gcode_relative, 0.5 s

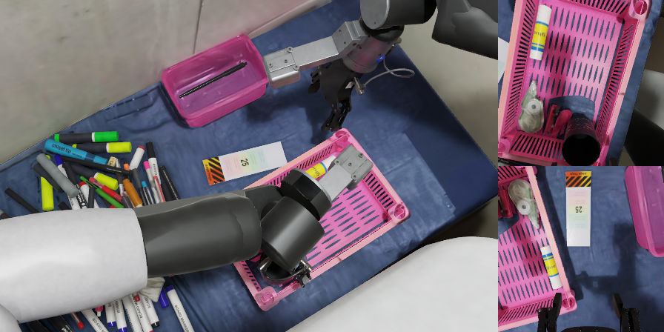R 391 -263 139, 7 22 -97, 95 -31 0, 66. L 215 -63 122, 0 0 -100, -97 -25 0, 67. Camera 124 51 900, 30 -19 -94, -54 -84 0

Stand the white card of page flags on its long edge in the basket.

T1 G91 G1 X14.4 Y61.0 Z-23.8 A-4.7 B1.4 C0.1 S66.1
T2 G91 G1 X0.7 Y0.1 Z0.4 A0.0 B0.0 C0.0 S66.8
